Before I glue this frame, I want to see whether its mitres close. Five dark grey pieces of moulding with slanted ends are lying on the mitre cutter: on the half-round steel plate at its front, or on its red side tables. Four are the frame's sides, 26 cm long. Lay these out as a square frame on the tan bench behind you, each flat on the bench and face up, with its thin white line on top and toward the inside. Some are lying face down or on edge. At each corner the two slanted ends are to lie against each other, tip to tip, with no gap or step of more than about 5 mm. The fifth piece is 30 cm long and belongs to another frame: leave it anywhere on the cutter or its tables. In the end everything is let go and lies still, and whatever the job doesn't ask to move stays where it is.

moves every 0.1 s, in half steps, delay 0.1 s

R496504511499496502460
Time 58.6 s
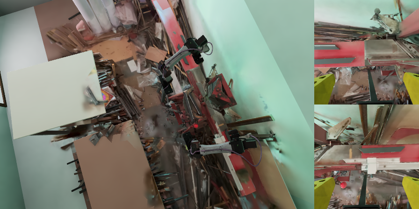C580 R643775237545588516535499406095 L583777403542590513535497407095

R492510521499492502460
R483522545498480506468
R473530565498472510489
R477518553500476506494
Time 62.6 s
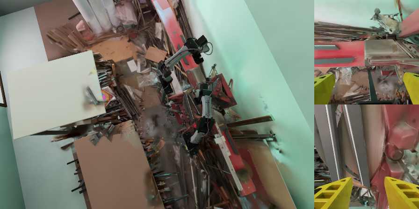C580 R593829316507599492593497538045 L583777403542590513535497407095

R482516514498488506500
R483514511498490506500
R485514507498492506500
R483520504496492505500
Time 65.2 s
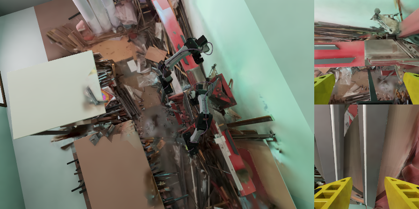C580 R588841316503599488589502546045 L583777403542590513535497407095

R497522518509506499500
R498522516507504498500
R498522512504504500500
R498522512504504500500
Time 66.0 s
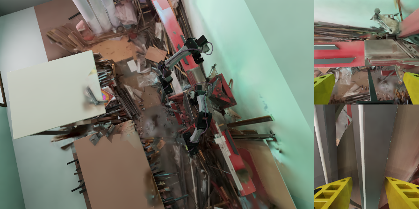C580 R588847317503599490589502545045 L583777403542590513535497407095

R499504508504504500500
R499504508504504500500
R500502506
R499502504
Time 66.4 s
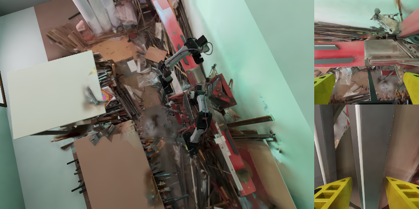C580 R588848318503600491590501544045 L583777403542590513535497407095

hold
hold
hold
R500498500500500500460
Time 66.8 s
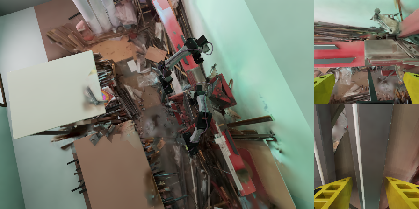C580 R587848318503600492590500544045 L583777403542590513535497407095

R500498500500500500460
R500498500500500500474
R500498500500500500474
R500498500500500500474
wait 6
R500490500
R500480500
R497460501500498500490
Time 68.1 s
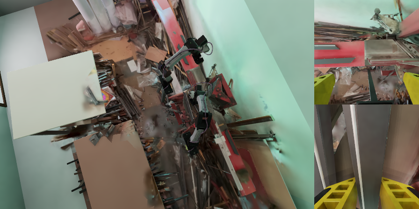C580 R587848318503600492590501544027 L583777403542590513535497407095

R497440503501496498490
R484428509503486499490
R473424509503478497490
R454436508503466497490
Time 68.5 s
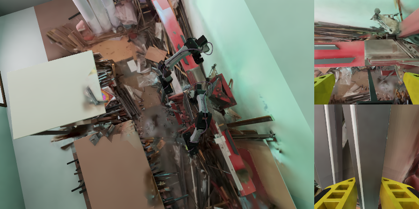C580 R585843319503599490589502546027 L583777403542590513535497407095

R441446508505454498490
R435456507505446498490
R434460509506442496490
R436462512508442497490
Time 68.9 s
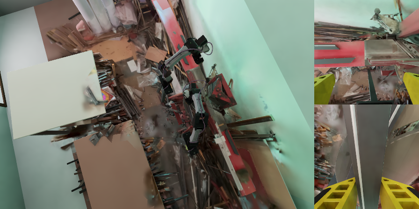C580 R575840319504599489578503563027 L583777403542590513535497407095

R436464512510440497490
R437468508508440497490
R437468508508440497490
R435468507508440497490
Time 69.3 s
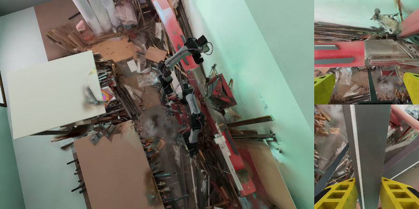C580 R560839319507599491553504585027 L583777403542590513535497407095

R432470504508440497490
R428474498508440497490
R425478495506442496490
R445478498507456498490
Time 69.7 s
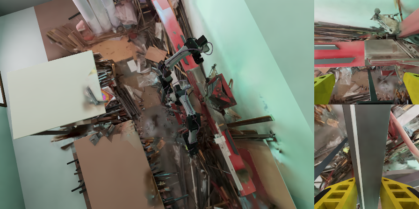C580 R549838318509599494530503595027 L583777403542590513535497407095

R445480498507460498490
R442484495507464498490
R433484491507462498490
R420486486509460499490
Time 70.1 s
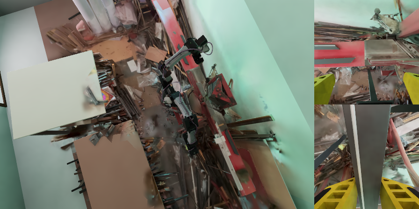C580 R537838314511599496508503600027 L583777403542590513535497407095

R420490485509460499490
R423492483509462499490
R447492493507472498490
R448494491507472498490
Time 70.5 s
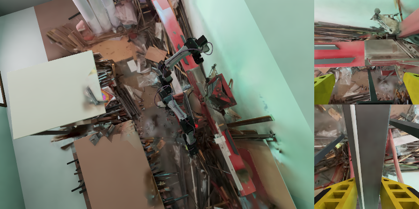C580 R523837308511599499489502599027 L583777403542590513535497407095

R445496488507470498490
R432500476507466498490
R443502482504472500490
R443502480506470500490
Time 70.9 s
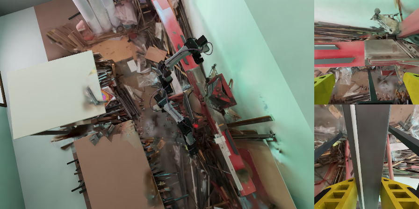C580 R515837304511599502476501597027 L583777403542590513535497407095

R443502480506470500490
R434502471506466500490
R445502477504472500490
R444502472506470500490
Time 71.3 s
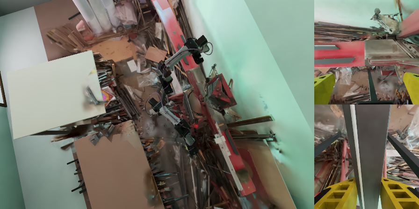C580 R504838296511599504460500592027 L583777403542590513535497407095

R444500472506470500490
R439500464506466500490
R448500469506472500490
R449500466506472500490
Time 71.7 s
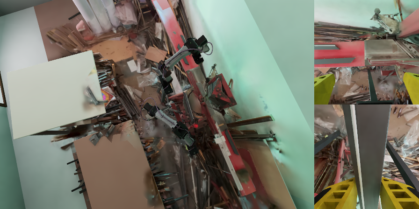C580 R496839289510599506447500585027 L583777403542590513535497407095

R449500466506470500490
R444502457506466500490
R450502464506472500490
R450502462506470502490
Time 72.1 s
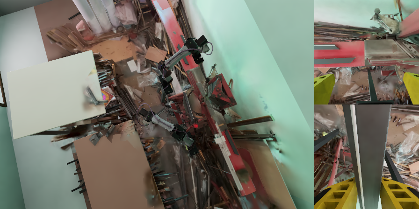C580 R489839281509599508437500578027 L583777403542590513535497407095

R451500460506470502490
R446500451506466502490
R454500463506472502490
R450502462506470502490
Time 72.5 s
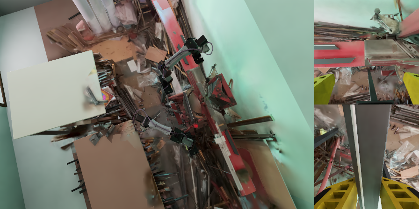C580 R482840272508599509426499567027 L583777403542590513535497407095

R448502461504468501490
R445502458504464501490
R441504447504458501490
R442506444503456499490
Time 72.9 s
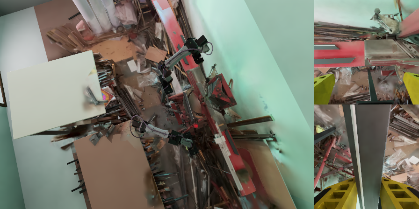C580 R474841263505599511417498555027 L583777403542590513535497407095

R449506455503460499490
R451508454501460498490
R453508448500458496490
R458506454500462496490
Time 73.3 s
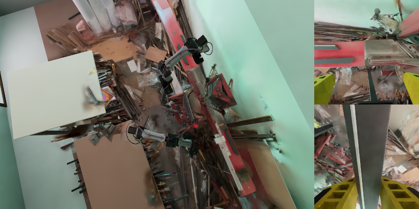C580 R466842254502599512407498538027 L583777403542590513535497407095

R459508444499458497490
R464512437500456496490
R468510443500460496490
R466512438499458497490
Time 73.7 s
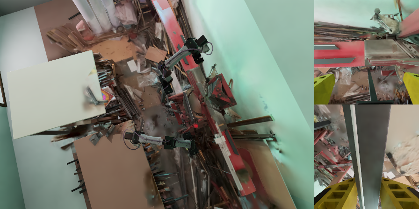C580 R457844242501599512401499516027 L583777403542590513535497407095

R467514434497458497490
R473512441498460495490
R472514434497460497490
R480516435498460495490
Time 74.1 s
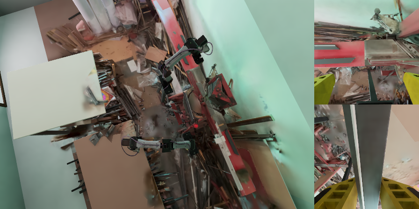C580 R453846233499599511400499499027 L583777403542590513535497407095

R483514438500460496490
R489510457500470496490
R493508467500474496490
R495506474499478497490
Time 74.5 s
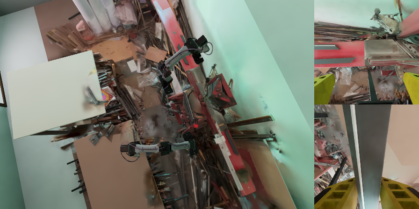C580 R449848222499600509402500481027 L583777403542590513535497407095

R494508476501480498490
R495508474501480498490
R492508476501482498490
R494508483501486498490
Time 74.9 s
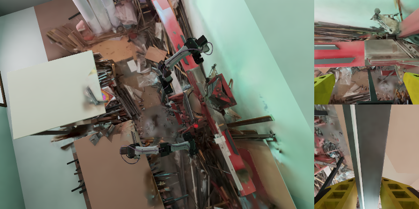C580 R449849218498600509404501474027 L583777403542590513535497407095

R496506488499488497490
R498506489499488497490
R499506487499488497490
R498506484501488498490
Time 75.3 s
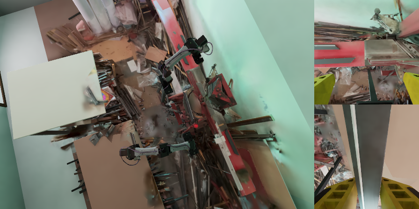C580 R448850216498600509405501470027 L583777403542590513535497407095

R498506489501490498490
R498504495501492498490
R499502502501494498490
R500502504
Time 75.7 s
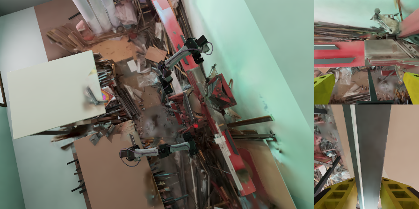C580 R448850213498600509405501468027 L583777403542590513535497407095

R500502504
R500502504
R500502504
R499502504
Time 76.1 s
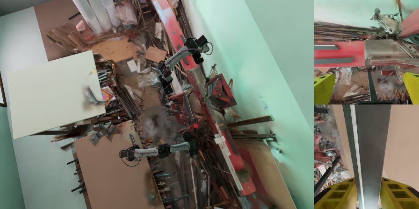C580 R448850213498600509406501466027 L583777403542590513535497407095

R499502504
hold
hold
hold
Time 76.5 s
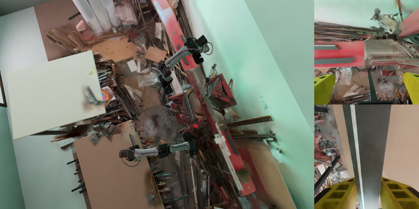C580 R448850213498600509406502465027 L583777403542590513535497407095

R501506503
R500512500
R500516500
R500520500
R499524502
R499524502
R497524501
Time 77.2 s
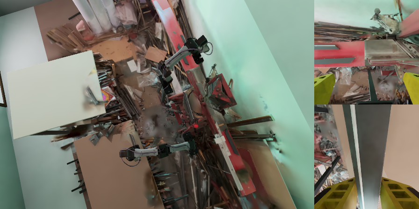C580 R448852214499600509406502465027 L583777403542590513535497407095

R498524499
R497522501
R497522501
R497524501
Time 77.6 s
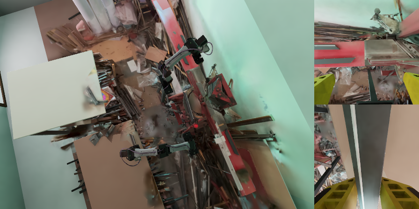C580 R448856214499600509406502465027 L583777403542590513535497407095

R496520499
R497522501
R497526501
R499526502
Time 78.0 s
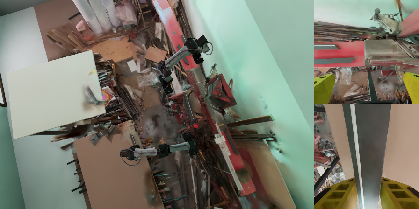C580 R448858213499600509406502465027 L583777403542590513535497407095

R500526500
R500530500
R502528501
R499528502
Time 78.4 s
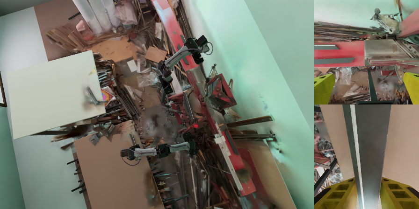C580 R448860213499600509406502465027 L583777403542590513535497407095

R502530501502500501490
R500528500
R502530501
R499526504
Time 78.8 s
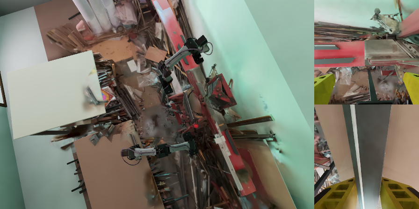C580 R448863213499600509406502465028 L583777403542590513535497407095

R499524504
R500526504
R501528503
R503524503
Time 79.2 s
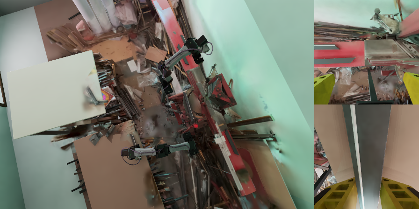C580 R447865213498600509406501465028 L583777403542590513535497407095

R503526503
R503528503
R503524503
R503526503
